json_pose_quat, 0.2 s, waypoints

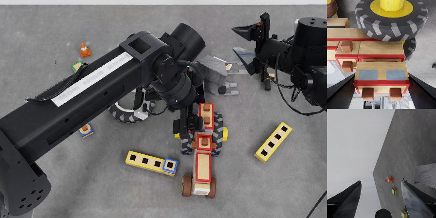R 496 -171 207, 71 62 -33, -25 -22 -94, 51. L 307 -83 169, -3 -52 -85, 100 -7 0, 63. Camera -3 2 716, 51 0 -86, 1 -100 1
{"right": {"position": [0.496, -0.171, 0.207], "rotation": [0.525, -0.743, 0.338, -0.239], "gripper": 0.051}, "left": {"position": [0.307, -0.083, 0.169], "rotation": [0.185, 0.703, 0.658, -0.196], "gripper": 0.063}}

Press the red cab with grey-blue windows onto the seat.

{"right": {"position": [0.496, -0.172, 0.207], "rotation": [0.526, -0.745, 0.335, -0.237], "gripper": 0.052}, "left": {"position": [0.303, -0.071, 0.143], "rotation": [0.147, 0.701, 0.675, -0.178], "gripper": 0.023}}
